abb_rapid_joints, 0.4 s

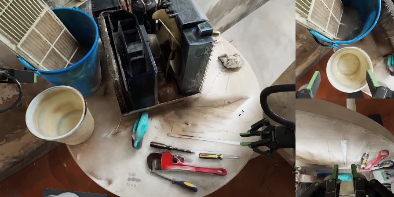R joints -7 4 -22 -157 51 124 22, 307 -326 63, 3 70 -72, -100 5 0, 30. L joints 6 -62 6 -161 2 125 12, 343 363 378, 45 1 -89, -1 -100 -1, 90. Camera 99 -25 837, 41 8 -91, 9 -99 -5
T_ROB_R: MoveAbsJ [-7.2,4.0,-21.6,-156.7,51.1,123.8,22.5], vmax, fine, tool0;
T_ROB_R: g_MoveTo 30.0;
T_ROB_L: MoveAbsJ [5.9,-62.3,6.0,-160.9,1.5,125.4,11.7], vmax, fine, tool0;
T_ROB_L: g_MoveTo 90.2;

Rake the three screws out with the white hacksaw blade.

T_ROB_R: MoveAbsJ [-3.2,4.1,-17.2,-160.2,54.1,139.3,25.1], vmax, fine, tool0;
T_ROB_R: g_MoveTo 29.9;
T_ROB_L: g_MoveTo 90.8;
